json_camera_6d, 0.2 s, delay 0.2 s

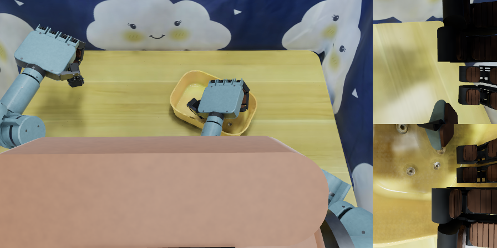R 113 -57 944, 31 45 84, -62 77 -18, 20, tips -72 -79 103, -72 -107 109, -50 -119 108, -14 -82 62, 5 -92 53. L -300 -146 825, -18 42 89, -10 -91 41, 18, tips -72 83 100, -69 108 104, -47 120 105, -12 82 60, 8 91 52. Camera 846, 1 -44 -90
{"right": {"position": [0.113, -0.057, 0.944], "rotation": [0.724, 0.458, -0.515, -0.616, 0.766, -0.185], "gripper": 0.020, "thumb": [-0.072, -0.079, 0.103], "index": [-0.072, -0.107, 0.109], "middle": [-0.050, -0.119, 0.108], "ring": [-0.014, -0.082, 0.062], "little": [0.005, -0.092, 0.053]}, "left": {"position": [-0.300, -0.146, 0.825], "rotation": [-0.980, 0.013, -0.200, -0.095, -0.909, 0.406], "gripper": 0.018, "thumb": [-0.072, 0.083, 0.100], "index": [-0.069, 0.108, 0.104], "middle": [-0.047, 0.120, 0.105], "ring": [-0.012, 0.082, 0.060], "little": [0.008, 0.091, 0.052]}}

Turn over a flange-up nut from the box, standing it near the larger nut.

{"right": {"position": [0.112, -0.053, 0.948], "rotation": [0.725, 0.457, -0.515, -0.615, 0.766, -0.186], "gripper": 0.022, "thumb": [-0.072, -0.079, 0.103], "index": [-0.072, -0.106, 0.109], "middle": [-0.050, -0.118, 0.108], "ring": [-0.014, -0.081, 0.062], "little": [0.005, -0.092, 0.053]}, "left": {"position": [-0.300, -0.146, 0.825], "rotation": [-0.980, 0.013, -0.201, -0.096, -0.909, 0.406], "gripper": 0.019, "thumb": [-0.071, 0.083, 0.100], "index": [-0.069, 0.107, 0.104], "middle": [-0.047, 0.120, 0.105], "ring": [-0.012, 0.082, 0.061], "little": [0.008, 0.092, 0.053]}}
